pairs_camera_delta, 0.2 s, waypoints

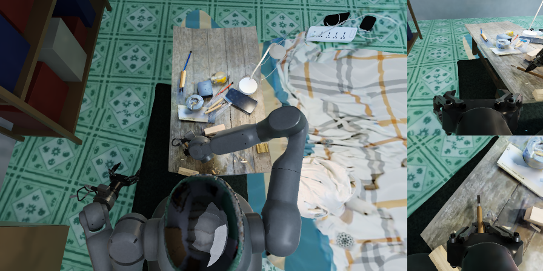R -74 67 1281, -21 6 98, 80 -57 20, 11. L -339 139 1161, 21 -53 82, 97 23 -10, 97. Camera 1255, 0 -33 -95

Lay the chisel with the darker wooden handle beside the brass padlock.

R: position x=+1 y=-8 z=-24 rotation rx=+0.0 ry=-0.1 rz=-0.1 grip=-11
